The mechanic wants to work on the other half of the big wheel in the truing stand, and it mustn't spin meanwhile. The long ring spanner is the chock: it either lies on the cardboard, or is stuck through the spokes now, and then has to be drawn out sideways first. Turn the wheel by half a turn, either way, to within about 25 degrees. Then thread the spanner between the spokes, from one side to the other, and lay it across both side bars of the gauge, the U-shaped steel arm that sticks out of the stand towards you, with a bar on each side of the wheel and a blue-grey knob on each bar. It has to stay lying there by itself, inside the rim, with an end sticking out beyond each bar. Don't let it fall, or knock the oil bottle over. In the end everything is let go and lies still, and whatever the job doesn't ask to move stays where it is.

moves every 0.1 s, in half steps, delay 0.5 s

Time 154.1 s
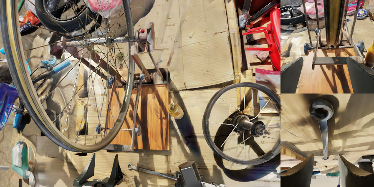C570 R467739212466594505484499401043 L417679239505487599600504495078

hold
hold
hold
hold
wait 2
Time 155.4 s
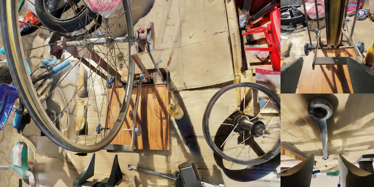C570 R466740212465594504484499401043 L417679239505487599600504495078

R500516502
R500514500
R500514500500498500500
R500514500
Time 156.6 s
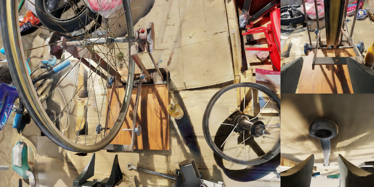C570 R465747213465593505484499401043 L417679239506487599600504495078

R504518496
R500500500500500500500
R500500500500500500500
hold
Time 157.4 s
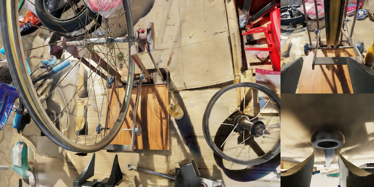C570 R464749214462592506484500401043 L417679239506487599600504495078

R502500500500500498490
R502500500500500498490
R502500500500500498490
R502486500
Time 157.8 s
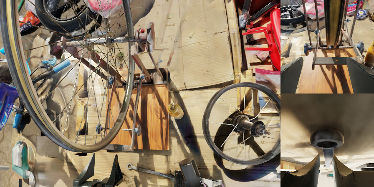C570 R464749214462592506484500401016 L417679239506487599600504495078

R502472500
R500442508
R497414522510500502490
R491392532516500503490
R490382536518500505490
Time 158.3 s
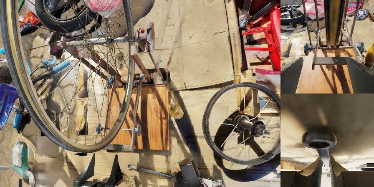C570 R464749214462592506484500401012 L417679239506487599600504495078

R491400532516500505490
R491420530516500505490
R493448524514500505490
R495462520512500505490
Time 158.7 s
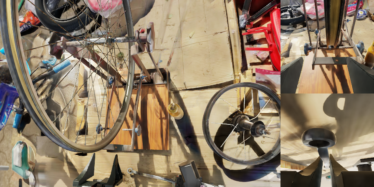C570 R466743210465594499484493402012 L417679239506487599600504495078

R495470518510500504490
R495472520510500504490
R495472522512500503490
R495474520512500503490
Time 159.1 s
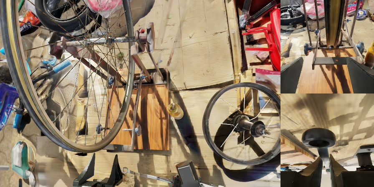C570 R465732212464593501484495401012 L417679239506487599600504495078

R495474520510500504490
R495474520510500506490
R495472520510500506490
R493472518510500506490
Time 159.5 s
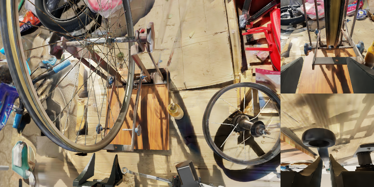C570 R465730212464593502484496401012 L417679239506487599600504495078

R493474518510498506490
R493474518510500506490
R493472520510500506490
R495474520510500506490
R495472520510500506490
R493472518510500506490
R493474518510498506490
R493474518510500506490
R495474518510500506490
R495474520510500506490
R493472520510500506490
R493474518510498506490
R493474518510498506490
R495474518510500506490
R493474518510500506490
R513458523514498503490 L507494520
R535442528516498503490 L512488540
R552426536522496505490 L518488553500500500494
R556420540528492505490 L524494555498504500494
R554422534530486505490 L524494551
R552420534530484505490 L522492545
R552418536532482505490 L520492541
R550420538532484505490 L518494537
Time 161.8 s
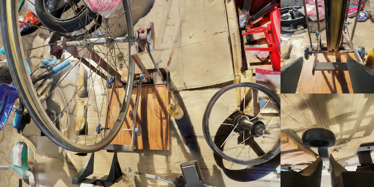C570 R469728212466594501481495402012 L417677243504486599600503496077

R548422544532482503490 L511498524500502498460
R544420548532482501490 L507502512500502498460
R542422550532484501490 L502506508498500500469
R542420550534486500490 L498504506500500500490
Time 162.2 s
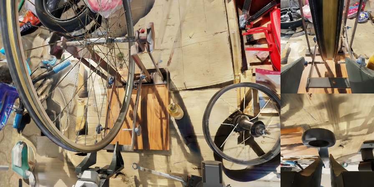C570 R479720215466594507480500402012 L419675250504487599600504496073

R542420550534486500490 L500504504500500500494
R540420550532486501490 L502504504500502500495
R535422557534486500490 L502506504500502500495
R531422565536488500490 L502504504500502500495
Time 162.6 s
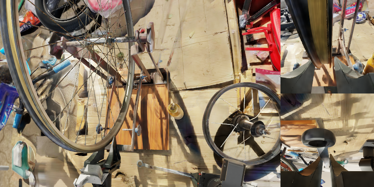C570 R489709222466593517484512402012 L422675254506487599600504494032

R525424565536488500490 L502506504500502500505
R519426571536490500490 L502504504
R513428577538490498490 L502506504
R510430580538492498490 L502506504
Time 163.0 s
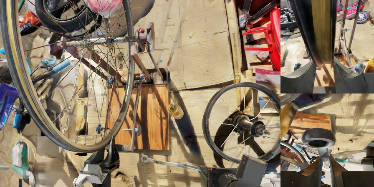C570 R497699229467591526488523403012 L422675254505488599600504495029

R504432580536492500490 L502486494
R498432582534490500490 L501464482
R496434582534492502490 L501448474
R489446579530494503490 L497428472
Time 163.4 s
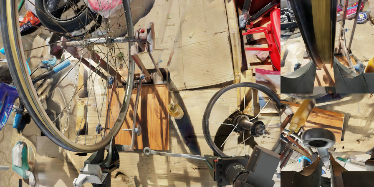C570 R501691239467587536492536407012 L422675254505488599600504495029

R483454575528494503490 L499418472
R479460575526494503490 L499416472
R477466575524496503490 L499416478
R475470573522496505490 L499418484
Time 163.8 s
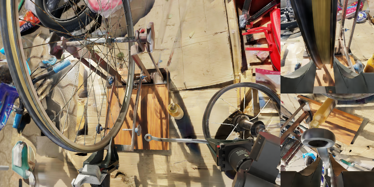C570 R503684252468582548497550413012 L422672253506489599600504494029

R475474571522498503490 L499420488
R479474563520498503490 L500420492
R482476553516500503490 L500422496
R488478549514500501490 L500422498
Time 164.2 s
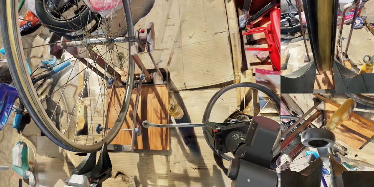C570 R502681263468577556501559419012 L421660249506487599600502494028

R496474536512502499490 L502422504
R501470522512502499490 L502420508
R505466514512502499490 L504416510504500502500
R505464512512502499490 L504444508
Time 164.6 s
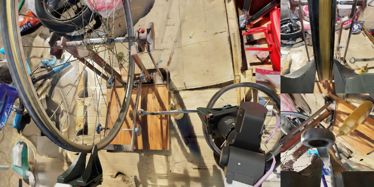C570 R497682275465571562502566425012 L422642247506486599600502494028

R505466512512500499490 L505444512506502502500
R505466512512500499490 L505436516506502504500
R505466512512500499490 L509416522510504502500
R505466512512500499490 L509414528510506502500
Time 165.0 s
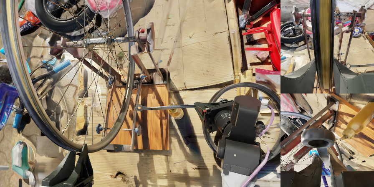C570 R495683279465570562502567425012 L422630248505488599600503495028

R505466512512500499490 L509416532510506504500
R502472508510500500490 L511416534510506502500
R500482504 L512420538512506501500
R500490500 L512422540512506501500
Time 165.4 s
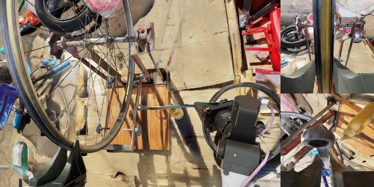C570 R495683279465570562502567426012 L422618251503485599600503497028

R500492500 L511448528508508502500
R500492500 L509474514506508502500
R500492500 L508492502502508502540
R500492500 L508496500502506502540
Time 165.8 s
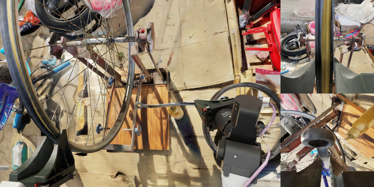C570 R496680280465568565502570428012 L422606256503481598600503498028

R500492500 L506500502500504502540
R500492500 L504508506498502504518
R498492500 L504508506498500502510
R498494500 L502510506
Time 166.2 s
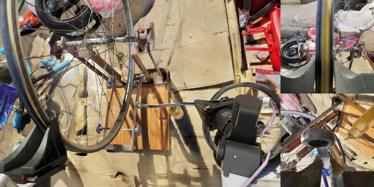C570 R496680280465568565502570428012 L423596261504477597600503497036

R498494500 L502510506
R498496498 L502510506
R498496498 L499516476496498502500
R498496498 L500524448494498502500
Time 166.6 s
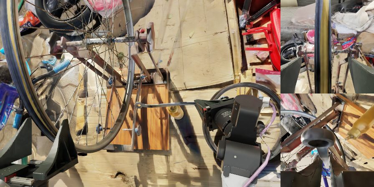C570 R496680280465568565502570429012 L424595260506475597600503494084

R498496498 L494526450492498504500
R498496498 L486546455490492504500
R498496498 L490574460488492507500
R498496498 L500598462484492511500
R498496498 L501578480486490511500
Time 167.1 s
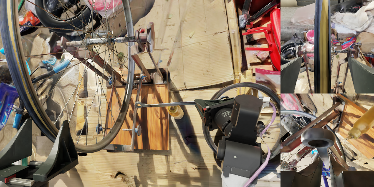C570 R496679280466567565502570429012 L424595258507475597600502493084

L497580486486490511500
L499592486486490511500
L501608482484492511500
L501584488488492511500
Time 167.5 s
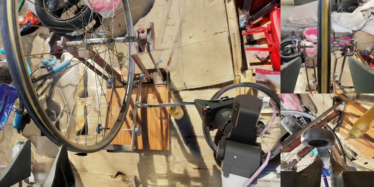C570 R496679280465567565502570429012 L423598247509476597600499491084

L500586494490492510500
L502596496490494510500
L504614494489494513500
L506586498490496510500
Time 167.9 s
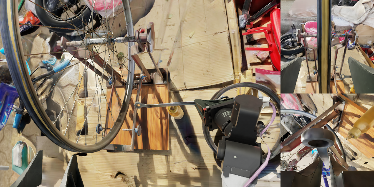C570 R496679280465567565502570429012 L422609243508479598600500492084

L506588500490496510500
L506596502492496508500
L506614500492496508500
L508588502492496508500
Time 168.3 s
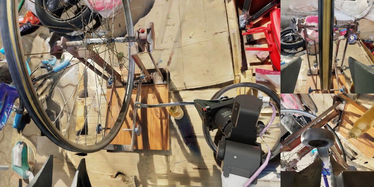C570 R495679280465567565502570429012 L421620240507482598600500493084

L508590504492496508500
L504594506494498504500
L506616508494498508500
L508590508494498508500
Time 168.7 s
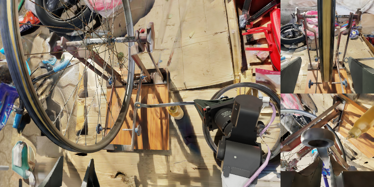C570 R495679280465567565502570429012 L421631239506484598600501494084

L509590514494500508500
L505594520496500506500
L505612526494498506500
L507588520494500506500
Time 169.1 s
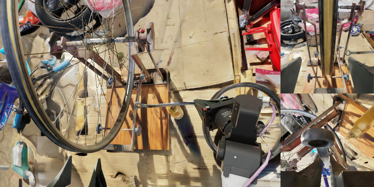C570 R495679280465567565502571429012 L420642239506484599600500494084

L507586526494502506500
L506588534
L506606542496502506500
L511588532494504508500
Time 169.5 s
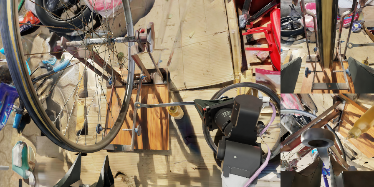C570 R495679280465567565502571429012 L420653240505484599600500495084

L516586541492504510500
L512580556494504506500
L510574546492502508500
L511566526490504510460
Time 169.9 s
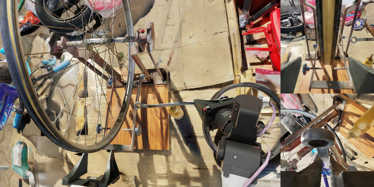C570 R495679280465567565502571429012 L420663245504484599600499496084

L508546508492506506460
L498536504494502504460
L496536504494500504479
L496536502494498504487
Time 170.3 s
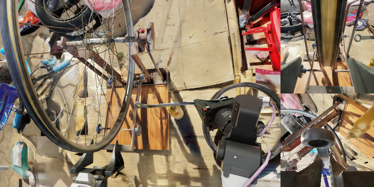C570 R495679280465567565502571429012 L420669250503482598600499497084

L502538502494502504500
L502538502494502506500
L502538502494502506500
L502508492494502506506
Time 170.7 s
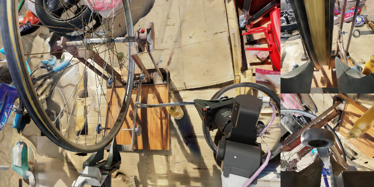C570 R495679280465567565502571429012 L422673254505485599600502495032

L503480484492502506500
L501472484494502504500
L497452480
L499438476
L499422474
L499440480
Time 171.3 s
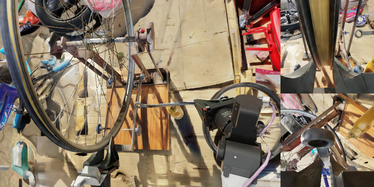C570 R495679280465567565502571429012 L421673253505486599600502495028

L499440484
L499442488498498506500
L499430488
L500448490
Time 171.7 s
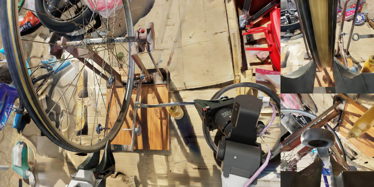C570 R495679280465567566502571429012 L421664251506489599600503495028

L498444494
L500446498496496506500
L500428498
L498444498
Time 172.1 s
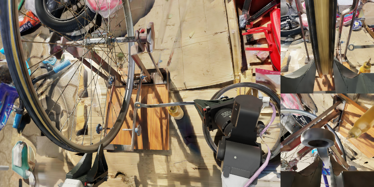C570 R495679280465567566502571429012 L421653248507487599600502493028

L500444504502496502500
L502446508
L503426512502498504500
L504444510
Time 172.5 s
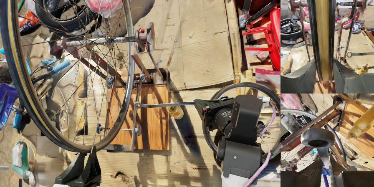C570 R495679280465567566502571429012 L422642247507487599600503494028

L507444512506504502500
L507438516506504504500
L509420522508506502500
L509440518506506502500
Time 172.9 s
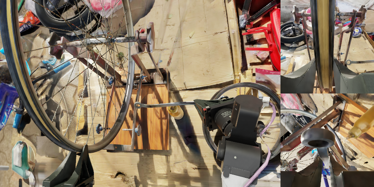C570 R495679280465567566502571429012 L422629248504487599600503496028

L509442520508506502500
L509442524508506504500
L509436528508504504500
L509444524508504504500
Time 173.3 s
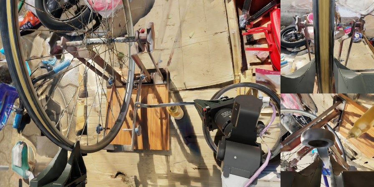C570 R495679280465567566502571429012 L422621250503485599600503497028

L509466516506504502500
L509472514504506502500
L509474514504506502500
L509472516504506502500
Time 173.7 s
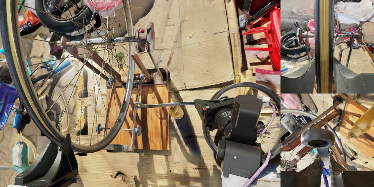C570 R495679280465567566502571429012 L422608254504481598600502497028

L509478514504506502500
L509480512504506502500
L508482510504506502500
L508482510
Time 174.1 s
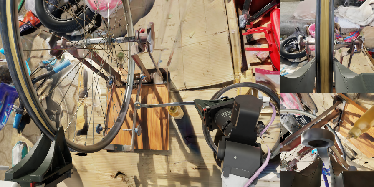C570 R495679280465567566502571429012 L423602257503479598600503497028

L508482510
L508486508
L508492506
L508496504
